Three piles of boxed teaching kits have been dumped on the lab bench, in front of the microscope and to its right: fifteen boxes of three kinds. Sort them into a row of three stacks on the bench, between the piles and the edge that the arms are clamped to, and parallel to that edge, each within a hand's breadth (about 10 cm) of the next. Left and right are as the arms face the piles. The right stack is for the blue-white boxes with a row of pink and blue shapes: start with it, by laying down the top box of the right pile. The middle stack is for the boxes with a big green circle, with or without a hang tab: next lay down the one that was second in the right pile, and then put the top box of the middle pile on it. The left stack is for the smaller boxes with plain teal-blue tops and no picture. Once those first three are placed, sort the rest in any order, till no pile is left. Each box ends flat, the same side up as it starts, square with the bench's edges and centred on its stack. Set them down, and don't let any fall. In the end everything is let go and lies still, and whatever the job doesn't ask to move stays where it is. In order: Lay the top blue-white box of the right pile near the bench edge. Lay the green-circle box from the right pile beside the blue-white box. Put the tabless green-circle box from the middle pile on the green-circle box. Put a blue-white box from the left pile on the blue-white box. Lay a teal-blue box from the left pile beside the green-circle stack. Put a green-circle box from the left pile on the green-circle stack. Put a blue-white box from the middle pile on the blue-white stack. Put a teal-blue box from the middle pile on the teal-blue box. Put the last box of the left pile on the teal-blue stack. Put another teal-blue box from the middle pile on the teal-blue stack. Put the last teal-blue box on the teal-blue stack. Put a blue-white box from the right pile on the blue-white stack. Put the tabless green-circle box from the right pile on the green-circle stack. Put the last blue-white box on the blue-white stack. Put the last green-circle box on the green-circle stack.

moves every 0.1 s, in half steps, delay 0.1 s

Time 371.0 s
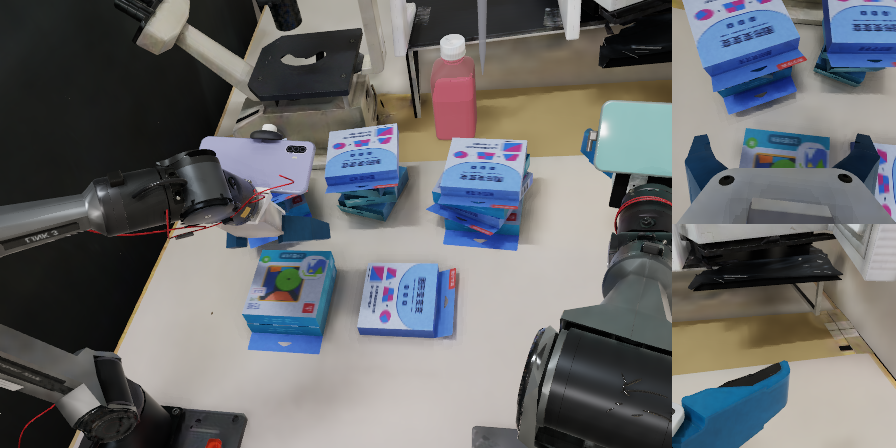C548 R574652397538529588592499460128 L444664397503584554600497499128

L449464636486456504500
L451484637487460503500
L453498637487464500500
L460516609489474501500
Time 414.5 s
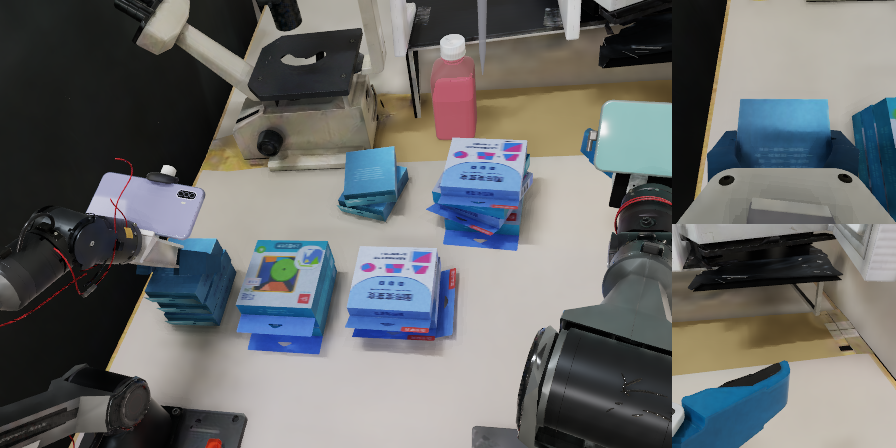C548 R574652397538529588592499460128 L406675390509582556598501483083

L502494501
L500494503
L500496503
L500496503
L500496503
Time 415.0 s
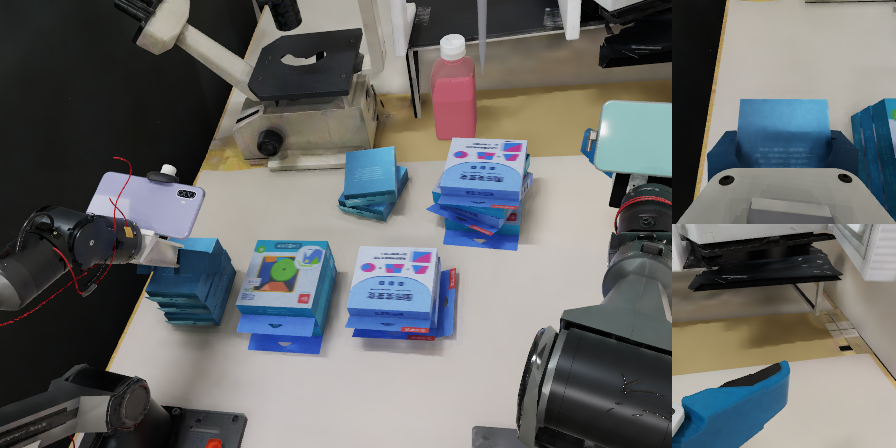C548 R574652397538529588592499460128 L406675390509582556598501482083

hold
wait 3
L498508499
L497514497
L497514497500500500527
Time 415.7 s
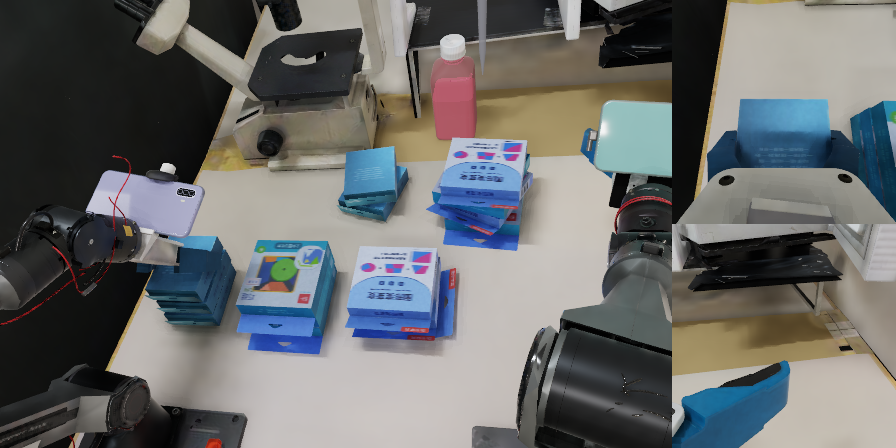C548 R574652397538529588592499460128 L406674391510582557598500483083

L498516493499500502527
L502486494499502502521
L505458494
L545444518497508500500
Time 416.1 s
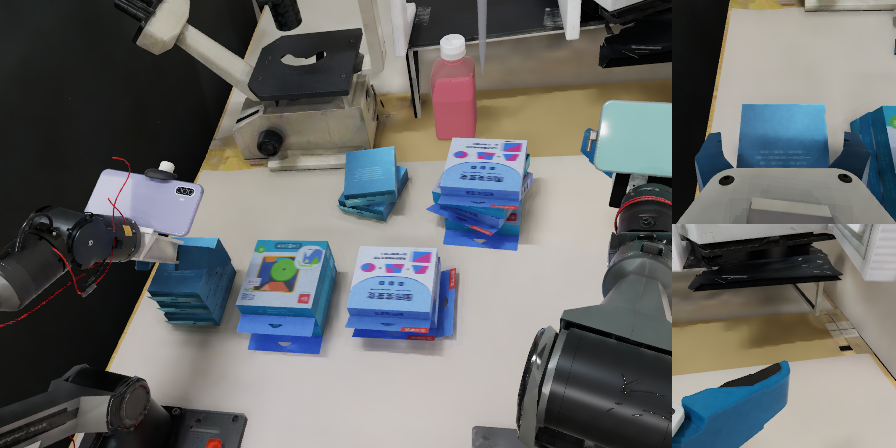C548 R574652397538529588592499460128 L407671392510580559598500483109

L584444539494516501500
L619460560490514502500
L630482569484510507500
L633494574487500507500
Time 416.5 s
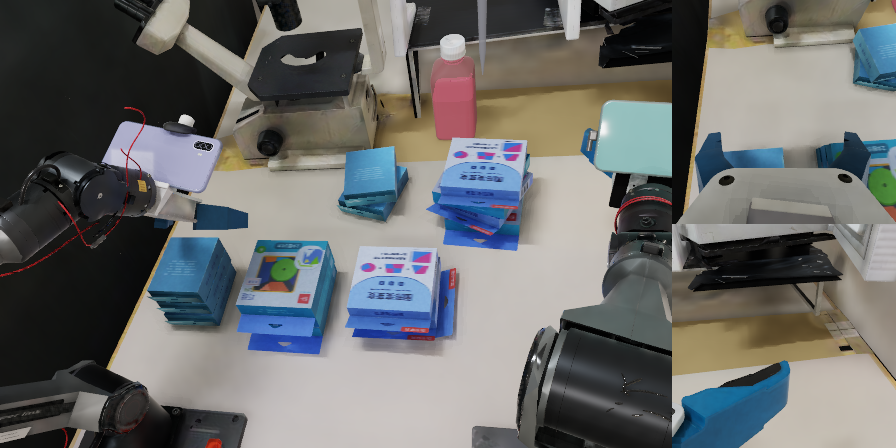C548 R574652397538529588592499460128 L425660403517581557596499474109

L632500576491494508500
L632510576495486506500
L630520577498482506500
L628532578502478504500
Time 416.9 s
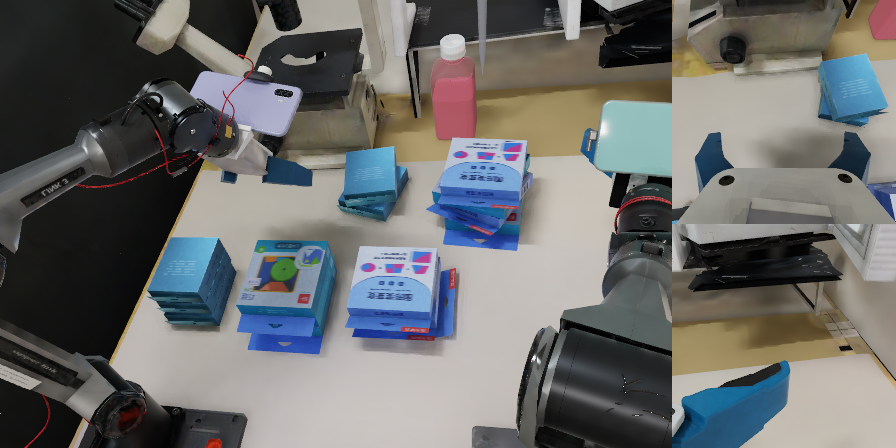C548 R574652397538529588592499460128 L446659416514582555597500476109

L626538576505476504500
L623544577507474501500
L620548574510476498500
L582566551504480501500
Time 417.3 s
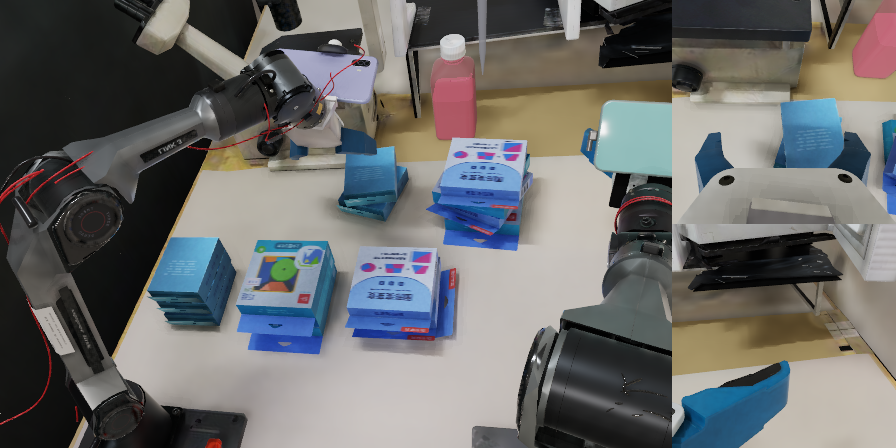C548 R574652397538529588592499460128 L470664430509580560599499487109

L546582529501486506500
L511564509498490509500
L496540499498494506500
L494514498
